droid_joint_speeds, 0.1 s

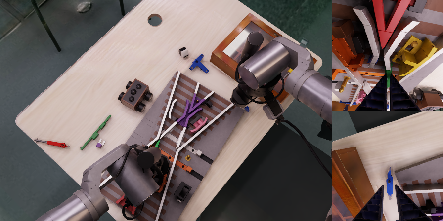R joints -46 -65 54 -65 -77 64 94, 393 -447 34, -2 -7 -100, -11 99 -6, 25. L joints -70 12 -79 -69 51 55 -121, 380 -129 29, 21 -25 -95, 78 63 1, 7. Camera 169 -56 1024, 29 -16 -94, -48 -88 0

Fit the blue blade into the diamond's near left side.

[0.00, 0.07, 0.01, 0.11, 0.00, -0.04, -0.06, 0.76, 0.00, 0.00, 0.00, 0.00, 0.00, 0.00, 0.00, 0.96]
